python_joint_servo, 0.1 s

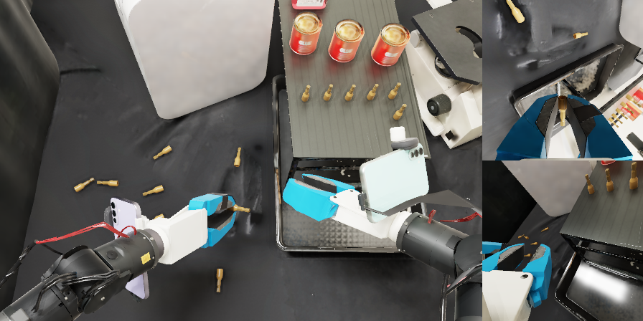R joints -18 61 -42 61 63 81, 299 -126 205, 57 62 -54, 38 -78 -49, 26. L joints -40 65 -43 -4 25 15, 275 -8 144, 52 -52 -68, 80 3 59, 11. Camera 47 -20 886, 40 -1 -92, 1 -100 2
right.servo_j([-0.317, 1.064, -0.735, 1.063, 1.106, 1.420])
right.gripper.move(0.026)
left.servo_j([-0.696, 1.142, -0.748, -0.065, 0.441, 0.262])
left.gripper.move(0.011)

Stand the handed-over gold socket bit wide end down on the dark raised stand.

right.servo_j([-0.248, 1.062, -0.680, 1.127, 1.096, 1.428])
right.gripper.move(0.027)
left.servo_j([-0.653, 1.115, -0.728, -0.200, 0.407, -0.073])
left.gripper.move(0.000)
